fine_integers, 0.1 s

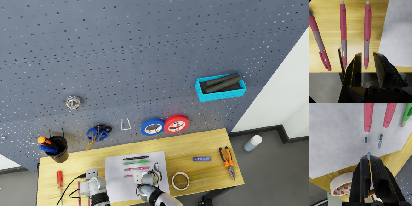R 307 -70 33, 37 -24 -90, 93 5 37, 4. L 237 204 40, 4 0 -100, 13 -99 0, 19. Camera 73 -33 1132, 49 -3 -87, -5 -100 1
30737,-6959,3290,19025,19007,1355,419,23659,20366,4025,-31337,-1992,-565,1930

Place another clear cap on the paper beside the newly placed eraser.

30800,-6862,3287,19012,18996,1368,72,23636,20374,4025,-31337,-1989,-564,1953
